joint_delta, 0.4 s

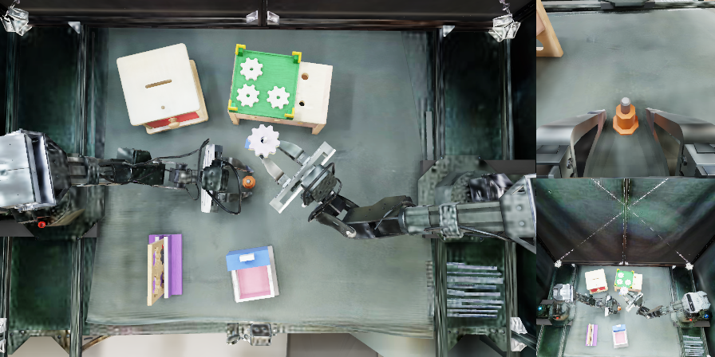R joints 8 7 39 -121 64 144, 98 -3 219, 66 75 0, -75 66 0, 17. L joints 11 21 52 19 -45 -5, 38 32 19, -6 -88 -47, -100 7 -1, 46. Camera -2 2 884, 6 -2 -100, 0 -100 2

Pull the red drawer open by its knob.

R500500500500500500483 L519297560554639401499
